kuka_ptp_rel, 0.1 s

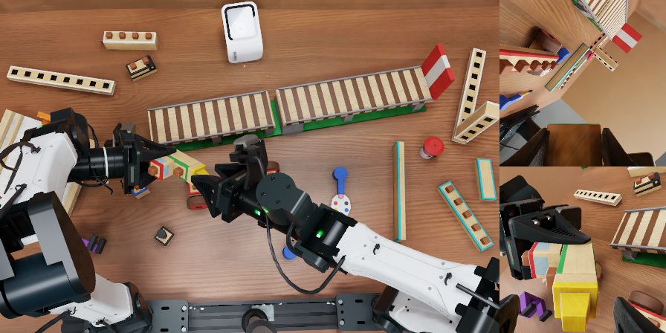R joints 55 77 36 20 -2 40, 238 93 208, 52 79 -32, 52 -59 -62, 57. L joints 17 98 58 -64 68 -23, 286 169 167, 17 -92 -35, 65 -16 74, 31. Camera 22 33 910, 31 -2 -95, -3 -100 1

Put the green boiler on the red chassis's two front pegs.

R: PTP_REL {A1 0.80, A2 -2.89, A3 -1.14, A4 -2.74, A5 0.13, A6 -2.13}
R: GRIP(57.0)
L: GRIP(0.0)
